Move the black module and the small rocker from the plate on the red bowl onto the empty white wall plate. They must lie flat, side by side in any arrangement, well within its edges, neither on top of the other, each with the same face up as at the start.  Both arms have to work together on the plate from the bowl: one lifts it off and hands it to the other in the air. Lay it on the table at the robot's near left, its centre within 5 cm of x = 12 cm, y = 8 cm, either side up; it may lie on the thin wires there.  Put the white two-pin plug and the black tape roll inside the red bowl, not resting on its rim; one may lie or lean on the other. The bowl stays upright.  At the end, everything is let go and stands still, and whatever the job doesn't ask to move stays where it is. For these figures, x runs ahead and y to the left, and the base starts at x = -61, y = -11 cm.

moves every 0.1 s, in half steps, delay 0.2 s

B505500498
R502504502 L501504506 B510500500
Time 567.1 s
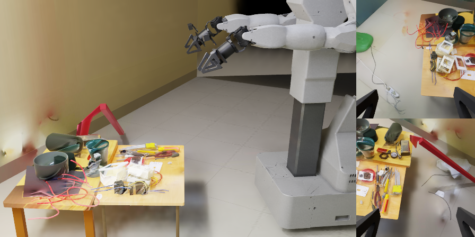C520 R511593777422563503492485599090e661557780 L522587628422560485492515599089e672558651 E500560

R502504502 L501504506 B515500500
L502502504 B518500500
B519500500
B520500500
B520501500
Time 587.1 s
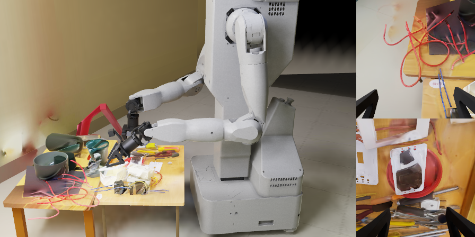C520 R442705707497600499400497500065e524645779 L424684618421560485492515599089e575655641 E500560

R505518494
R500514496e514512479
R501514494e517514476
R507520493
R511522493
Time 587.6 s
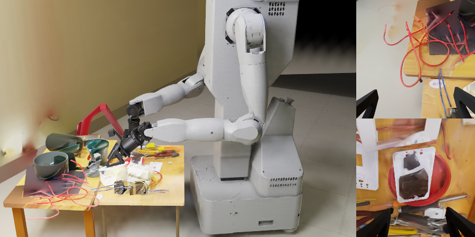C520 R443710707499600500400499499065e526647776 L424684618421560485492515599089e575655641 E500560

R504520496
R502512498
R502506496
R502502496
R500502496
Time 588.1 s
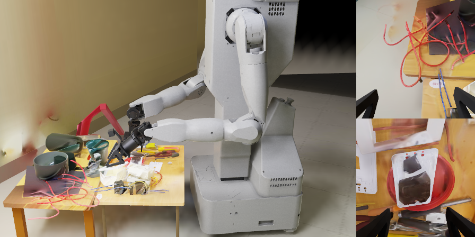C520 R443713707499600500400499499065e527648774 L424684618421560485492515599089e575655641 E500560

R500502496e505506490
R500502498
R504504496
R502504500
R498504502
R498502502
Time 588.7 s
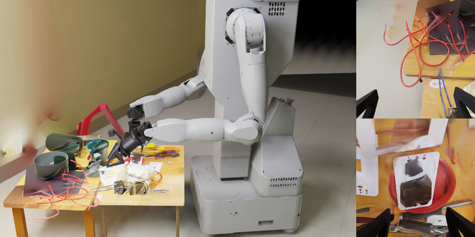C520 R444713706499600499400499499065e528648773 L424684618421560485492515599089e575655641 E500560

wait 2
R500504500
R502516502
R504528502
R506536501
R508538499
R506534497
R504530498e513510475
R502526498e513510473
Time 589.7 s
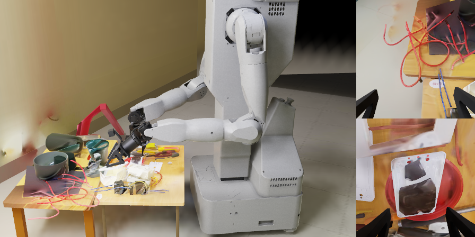C520 R444719707499600500400499498065e530649771 L424684618421560485492515599089e575655641 E500560

R505526494
R505516494
R502508496
R500504498500500498460
R500502500500500498460
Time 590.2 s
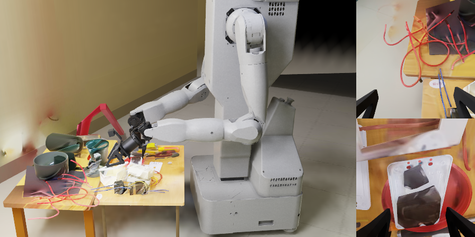C520 R445724707499600500400499499065e532650768 L424684618421560485492515599089e575655641 E500560

R498502500500500500460
R502504498500500500460
R500504498500500500460
R500502500500500500460
R500490500
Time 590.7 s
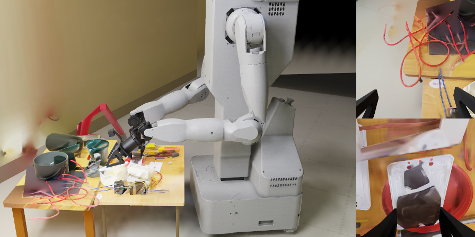C520 R445724707500600500400500499048e532650768 L424684618421560485492515599089e575655641 E500560

R500478500
R513460495
R517442496e515506514
R537458490500504502490e533512509
R564486480
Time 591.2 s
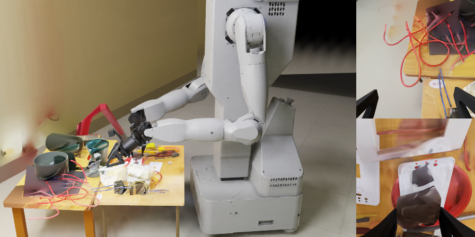C520 R447718706501600500400501498048e533650769 L424684618421560485492515599089e575655641 E500560

R583502476500504498490
R560506486
R549504489e550514487
R547502489500504502490e556516482
R552500479
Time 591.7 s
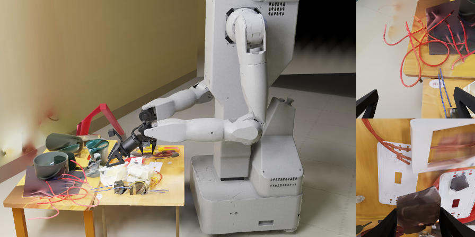C520 R461715701501600500400501500048e542652770 L424684618421560485492515599089e575655641 E500560

R557506474
R533518487500502498490e543510470
R508524499e538510462
R507524493
R513524491
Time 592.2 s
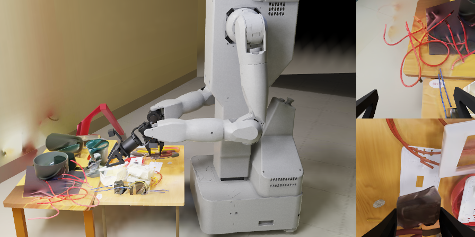C520 R469716699500600501400500503048e552654767 L424684618421560485492515599089e575655641 E500560

R504516498
R504516500e525506470
R500516502e528506463
R507518493
R511520489
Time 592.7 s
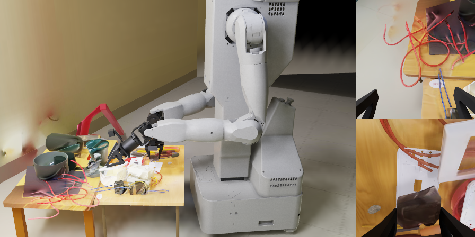C520 R469719699499600501400499503048e556655762 L424684618421560485492515599089e575655641 E500560

R502516500
R500510502e510504485
R500506500e511504487
R502504496
R502502498
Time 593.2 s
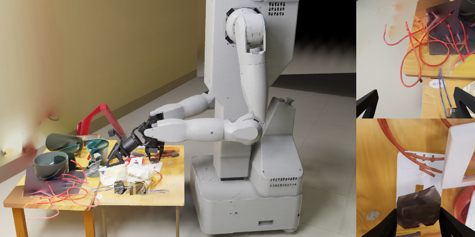C520 R470722699500600500400500503048e559655758 L424684618421560485492515599089e575655641 E500560

hold
R500504502
R500504502
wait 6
R500514502
R500522502
R504522500
R504520496
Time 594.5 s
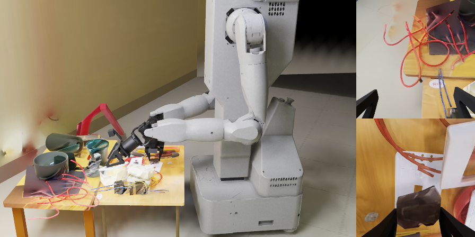C520 R469723699499600501400499503048e560655756 L424684618421560485492515599089e575655641 E500560

R502518496e510502483
R500516496e510502483
R503516494
R502518496
R502516498
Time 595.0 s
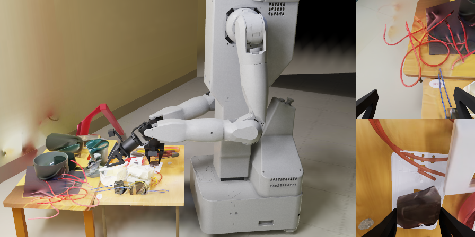C520 R469727699500600500400499504048e561655754 L424684618421560485492515599089e575655641 E500560

R502510496
R502506496
R502504496
R502504496
R502504496
R502504496
R500504498
hold
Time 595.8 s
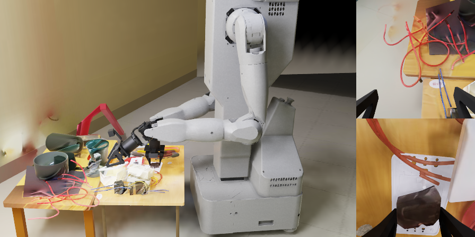C520 R470729699500600501400500503048e561655754 L424684618421560485492515599089e575655641 E500560

hold
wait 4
R500502500498502500515
R500502500498502500515
R500502500500500500514
hold
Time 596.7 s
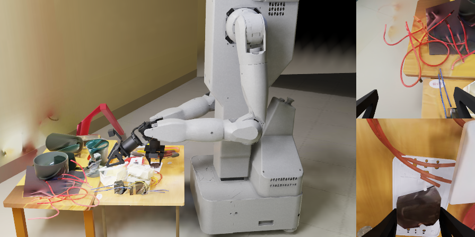C520 R470729699500600500400500504053e561655753 L424684618421560485492515599089e575655641 E500560

hold
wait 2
R500492500
R500480500
R500456502
R498438502
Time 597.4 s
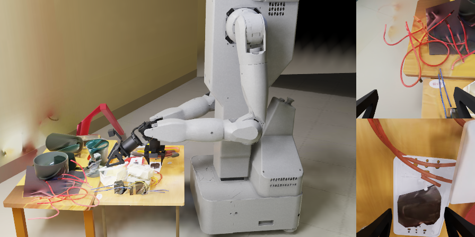C520 R470728698501600500400501504061e561655754 L424684618421560485492515599089e575655641 E500560

R478434504500490502500
R457434504500478502500
R434456501500468504491
R419476502499466506491
R419488502500464504488
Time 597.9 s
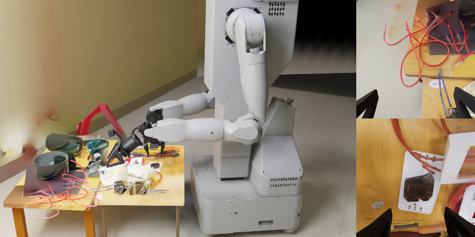C520 R468714697502600499400502492059e557655757 L424684618421560485492515599089e575655641 E500560

R427498503502464502494
R434512499502468502492
R444522500502474502495e437488510
R460522502500480500500e451490511
R475526508502490500500
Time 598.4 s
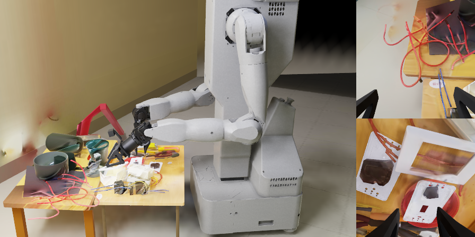C520 R451712697500600498407499462042e540653758 L424684618421560485492515599089e575655641 E500560

R485526507
R496528504
R500526502
R500516500
R500512498
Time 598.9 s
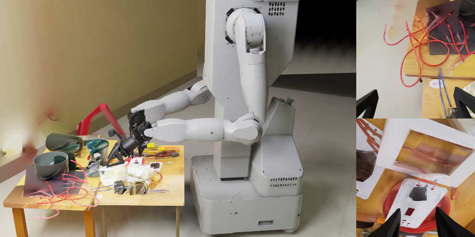C520 R445718698499600500410499456041e534651759 L424684618421560485492515599089e575655641 E500560

R498514498e491500507
R500520500e491500507
R500520502
R495512506
R496506504
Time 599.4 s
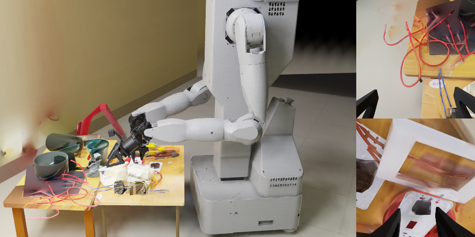C520 R447722696500600499411500454041e534651759 L424684618421560485492515599089e575655641 E500560

R496502502
R496502502
R496504502
R496504502
hold
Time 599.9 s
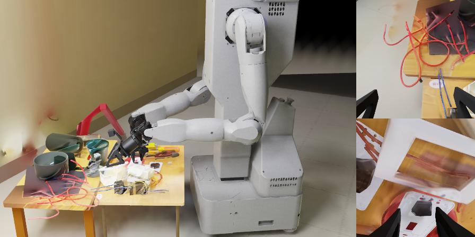C520 R447722696500600499411500455041e534651759 L424684618421560485492515599089e575655641 E500560

hold
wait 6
R498508502500498500500
R496512502
R496514502
R498514500
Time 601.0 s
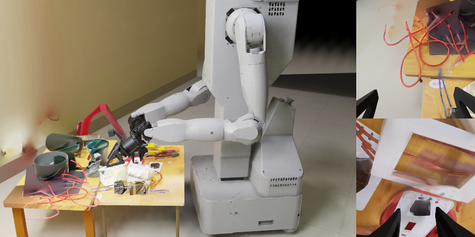C520 R446723697500600499411499455041e533651759 L424684618421560485492515599089e575655641 E500560

R500510498
R502504498
R502502498500498498460
R500502496500498498460
R498502496500498500475
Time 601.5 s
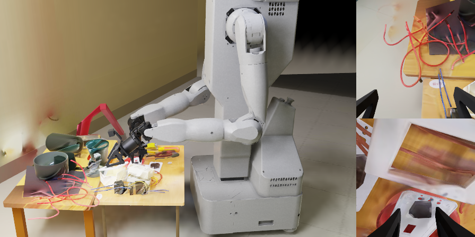C520 R446725698500600500410500456033e533651759 L424684618421560485492515599089e575655641 E500560

R500502496500498500477
R502502498500498500477
R502502498500500500477
R502494500
R502482500
